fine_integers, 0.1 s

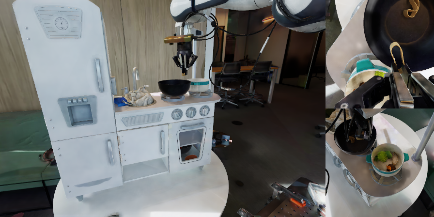R 682 25 367, 2 -5 -100, 88 47 -1, 12. Camera -5 536 453, 83 -45 -31, -48 -87 -3
68236,2544,36713,15946,26607,-500,1249

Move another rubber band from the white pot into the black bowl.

67231,5535,36223,13567,27889,-439,258
